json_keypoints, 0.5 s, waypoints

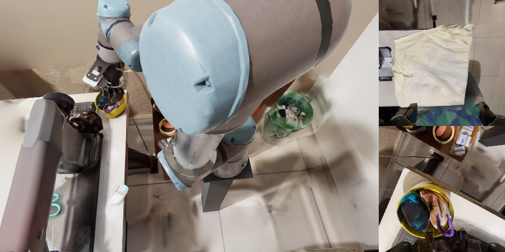R 363 -484 109, 31 16 -94, -48 88 -1, 40. L 376 337 413, 46 1 -89, 2 100 3, 87. Camera 142 14 765, -4 -49 -87, -99 10 -1
{"right": {"points": [325.7, -503.7, 221.3, 377.6, -510.4, 109.2, 349.0, -457.6, 108.9]}, "left": {"points": [320.6, 335.9, 519.8, 377.0, 390.9, 414.6, 374.7, 283.9, 411.9]}}

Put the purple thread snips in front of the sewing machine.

{"right": {"points": [345.5, -502.6, 220.8, 386.5, -512.2, 103.8, 347.4, -460.3, 103.9]}}
